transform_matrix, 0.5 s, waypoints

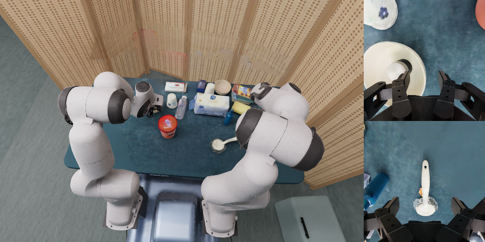R 394 -410 156, -12 32 -94, -93 -36 0, 85. L 526 174 56, 20 0 -98, -98 0 -20, 47. Camera -160 -39 1131, 50 1 -86, 6 -100 2
right matrix: 0.339 -0.932 -0.125 0.394 -0.876 -0.362 0.319 -0.410 -0.343 0.001 -0.939 0.156; gripper: 0.085
left matrix: -0.004 -0.979 0.202 0.526 -1.000 0.004 -0.003 0.174 0.002 -0.202 -0.979 0.056; gripper: 0.047

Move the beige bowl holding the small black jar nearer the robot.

right matrix: 0.340 -0.933 -0.119 0.394 -0.879 -0.360 0.313 -0.410 -0.335 -0.002 -0.942 0.156
left matrix: -0.004 -0.979 0.206 0.528 -1.000 0.004 -0.004 0.174 0.003 -0.206 -0.979 0.052; gripper: 0.000
